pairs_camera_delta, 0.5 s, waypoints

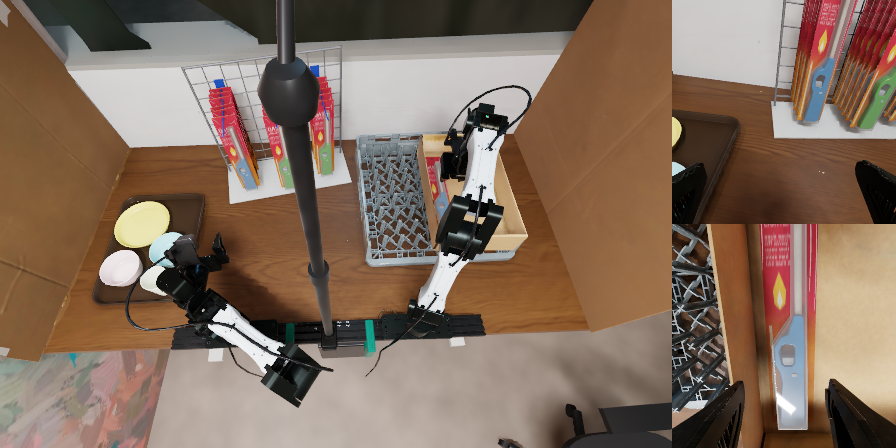R 338 -134 933, -1 33 94, 100 3 0, 49. L -365 43 872, -10 -79 60, 99 -16 -6, 91. Camera 976, -1 -49 -87

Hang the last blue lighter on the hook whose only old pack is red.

R: position x=+19 y=+11 z=+7 rotation rx=-5.6 ry=-0.9 rz=+0.8 grip=+1 | L: rotation rx=-0.1 ry=+0.1 rz=+0.1
